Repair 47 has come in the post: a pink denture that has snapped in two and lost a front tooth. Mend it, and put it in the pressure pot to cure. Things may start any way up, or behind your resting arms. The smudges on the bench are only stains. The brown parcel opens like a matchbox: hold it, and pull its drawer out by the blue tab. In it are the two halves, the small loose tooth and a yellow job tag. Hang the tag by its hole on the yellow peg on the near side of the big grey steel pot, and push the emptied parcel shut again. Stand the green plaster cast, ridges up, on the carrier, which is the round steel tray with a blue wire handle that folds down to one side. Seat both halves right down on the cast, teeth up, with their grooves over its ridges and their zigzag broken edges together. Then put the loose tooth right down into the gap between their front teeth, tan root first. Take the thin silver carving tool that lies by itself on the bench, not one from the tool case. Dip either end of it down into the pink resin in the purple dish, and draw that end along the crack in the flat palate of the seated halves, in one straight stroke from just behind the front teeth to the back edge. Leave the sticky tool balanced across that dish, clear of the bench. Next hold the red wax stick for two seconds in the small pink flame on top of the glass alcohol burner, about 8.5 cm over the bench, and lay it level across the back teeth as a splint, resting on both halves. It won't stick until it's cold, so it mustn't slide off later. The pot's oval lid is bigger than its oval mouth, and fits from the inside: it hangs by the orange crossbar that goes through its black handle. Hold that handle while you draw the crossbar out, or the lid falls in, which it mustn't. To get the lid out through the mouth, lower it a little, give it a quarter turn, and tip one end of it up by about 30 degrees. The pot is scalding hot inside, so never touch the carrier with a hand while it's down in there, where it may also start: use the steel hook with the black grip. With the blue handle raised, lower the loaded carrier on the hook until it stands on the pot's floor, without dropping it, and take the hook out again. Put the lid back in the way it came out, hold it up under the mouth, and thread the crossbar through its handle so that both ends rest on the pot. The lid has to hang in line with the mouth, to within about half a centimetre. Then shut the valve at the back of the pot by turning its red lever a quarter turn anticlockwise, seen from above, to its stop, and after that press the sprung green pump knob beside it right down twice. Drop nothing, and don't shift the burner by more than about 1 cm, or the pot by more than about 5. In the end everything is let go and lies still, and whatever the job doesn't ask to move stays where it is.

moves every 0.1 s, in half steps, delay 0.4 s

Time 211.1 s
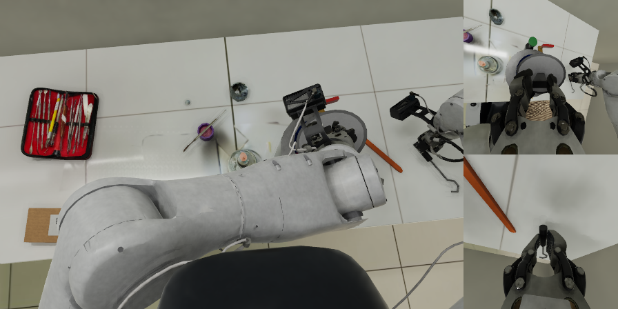C575 R627740318505600492581501559014e623648251 L547679311513578562590464526025e470594252

R504504498 L504500498
hold
hold
hold
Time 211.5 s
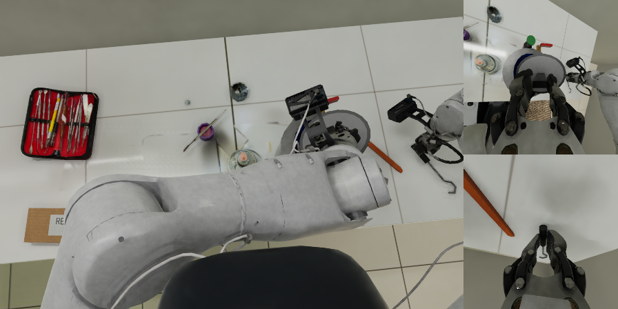C575 R627743318505599491581501559014e622648252 L548679310513578561589463527025e470596253

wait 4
R500504500 L500518500503500494490
R500506500 L498536500505502486490
R500506498500502498514 L482546496503504488490
R500504498500502498514 L474542496503504492490e459530530
R500502498498500500511 L468538493503502494490e455532532
L469540487501504492490
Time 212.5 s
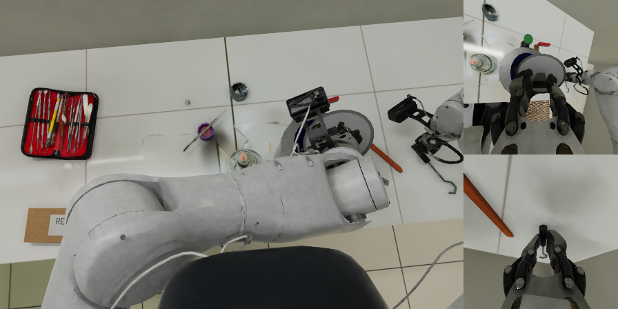C575 R627744318506599491581501559014e622648252 L550680310517576563587459526025e470597254

R500480498 L471538487503506494490
R498456496500500500500 L464536493503504494490
R486454495513496509500 L466534493505504494490e460524519
R475464490522492518500 L466534493504506496490e460526519
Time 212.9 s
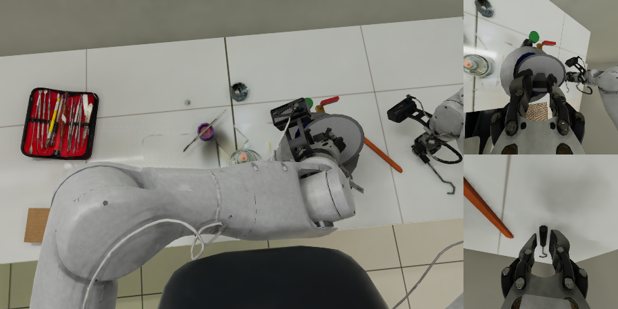C575 R627744318506599491581500558026e622648252 L545688310524573565585452522025e463601259

R472482479526490522500 L478528494504516496490
R468494479526490522500 L488518499508522499490
R468500475526490522500 L490510505510522501490
R468502473526490522500 L492508503508520503490
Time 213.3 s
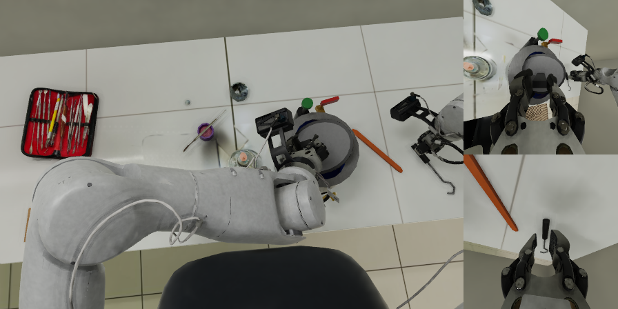C575 R625738317502600496580501560026e626645247 L540694308530569566583448517025e456604262

R470502473524490522500 L491504507508518501490
R468504471524490522500 L493502505508516501490
R470506471524490522500 L491504505508514501490
R471506469524490522500 L493504505508516499490e482504502
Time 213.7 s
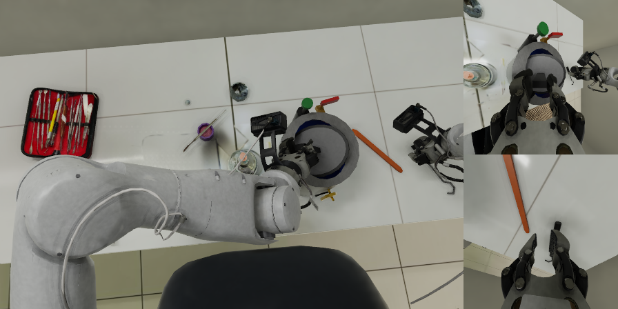C575 R618736313485598515575501566026e633643232 L538697308540565565584446501025e451606263

R484506478513494513500 L491506507508518499490e480504502
R497506484 L491508507506520499490
L491510507508526499490
L491510511510530499490
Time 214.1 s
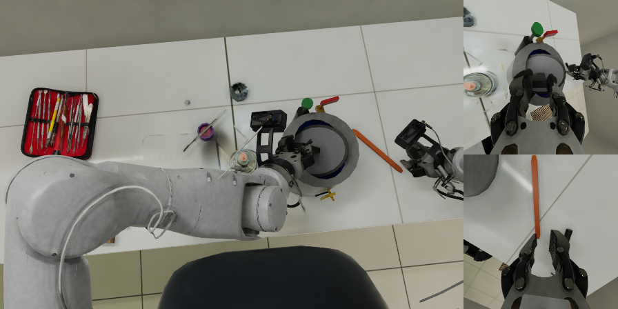C575 R612736310467589532570500571026e636641221 L538697308549560563583446488025e449605263

L492512517508532503490
L496512522503534508490
L500510524501536510490
L502506526501534510490
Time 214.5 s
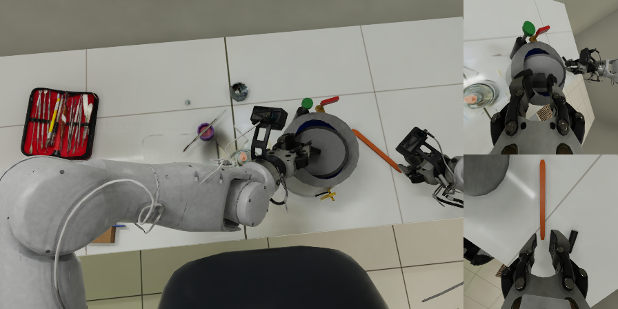C575 R611737308464587535569500572026e637641218 L538698309561556556578445469025e446605263

L504508522501534510490
L506510519503536510490
L507512517503536510490
L509512517503534510490
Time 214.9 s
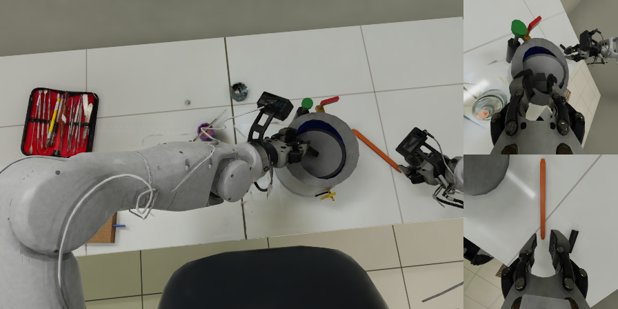C575 R611737307464587534569500573026e637641218 L539701311571558539569449449025e445605263

L515506511507530517490
L522500504510528523490
L528488497516526524490e535492493
L528478497520522524490e529484489
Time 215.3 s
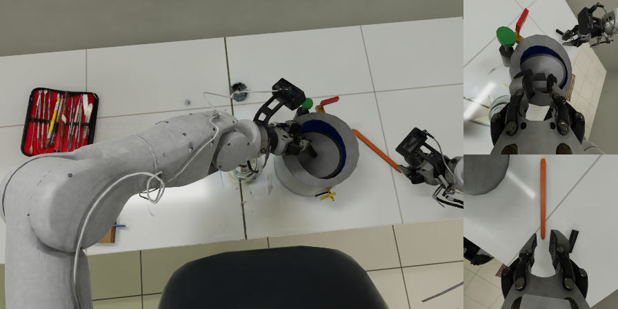C575 R611737307464587534569500573026e637641218 L541702313575563520556454431025e449608264

L529470491522520522490
L529468489526522520490
L523470490524522520490
L519476490518518518490e513486491
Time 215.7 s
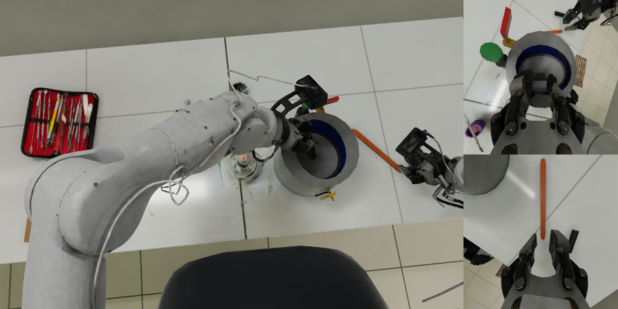C575 R611737307464587534569500573026e637641218 L545703313567573511548468418025e456608263

L514480495515514513490e500496498
L514480497509508507490
L508484499507506507490
L506488501506504505490
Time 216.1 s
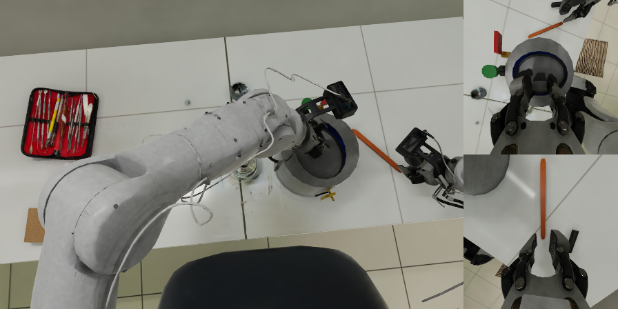C575 R611737307464587534569500573026e637641218 L550698310557581514538489408025e462602260

L504488502506504505490e487506507
L502488500506506505490e485508509
L506488501
L502490502
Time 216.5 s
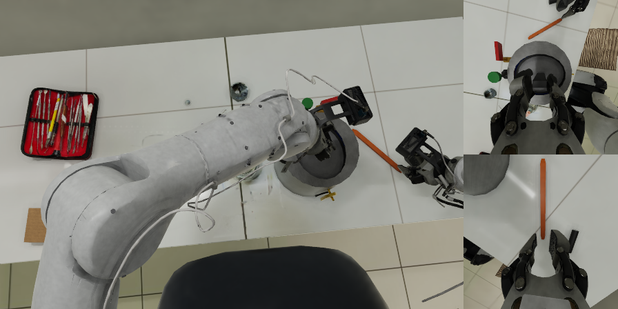C575 R611737307464587534569500573026e637641218 L552695309554583515532497405025e463602259

L498490504
L498492504e487506507
L498494504e487508507
hold
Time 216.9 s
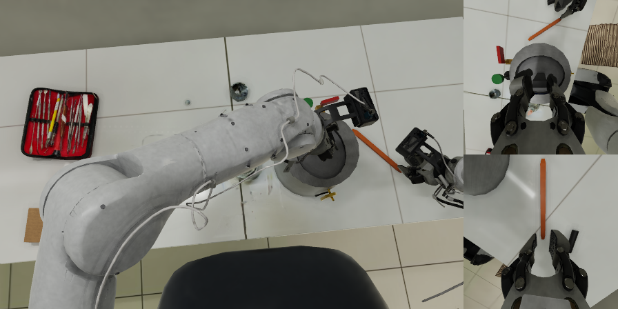C575 R611737307464587534569500573026e637641218 L553693309553584516529500404025e462602260

hold
L498502504
L496502504
L498500502
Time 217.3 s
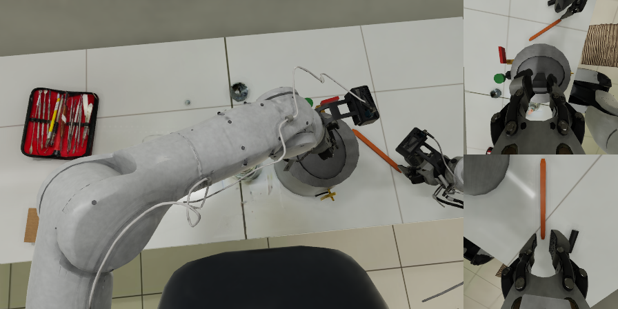C575 R611737307464587534569500573026e637641218 L553691309553584516529500404025e460603260

hold
hold
hold
R500512500 L498498502
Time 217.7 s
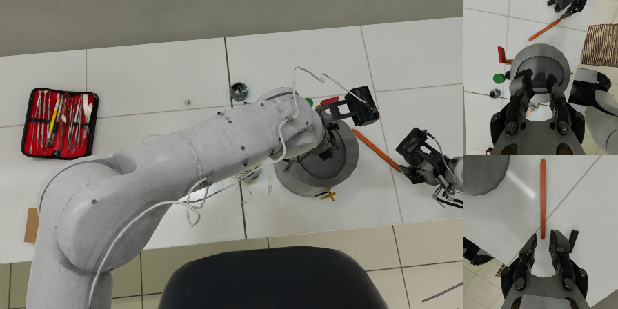C575 R611737307464587534569500573026e637641218 L553692309553584516529500404025e460603260

R500522500 L498498502
R502528498
R502520496
R502516496 L498498502e487512509
R504516498 Le485514511
R504520498
R504520498
